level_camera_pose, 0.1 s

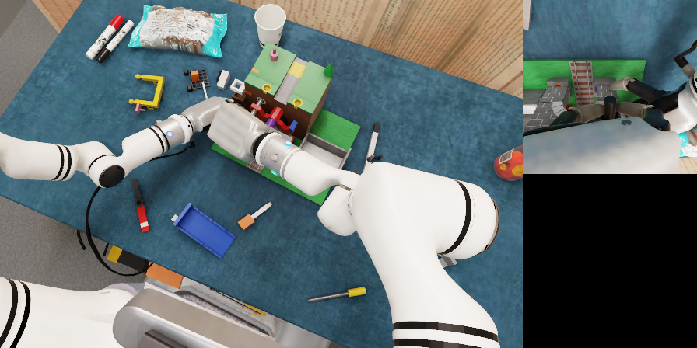R -47 669 288, 7 96 26, -89 -6 46, 13, tips -4 78 123, -2 117 129, -9 86 77, -27 86 72, -46 90 69. L -41 734 320, 67 64 -37, 48 0 87, 21, tips -2 74 133, 0 119 140, 10 86 85, 28 87 81, 46 93 78. Camera 767, 0 95 30, 100 0 0
R488667322507596526411494546013t500500500i500500500m500500500r500500500l500500500 L490683330567564463548500587021t500500500i500500500m500500500r500500500l500500500

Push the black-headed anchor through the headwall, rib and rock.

R489667323508596526412495547000 L490683330567564463548500587000t500499500
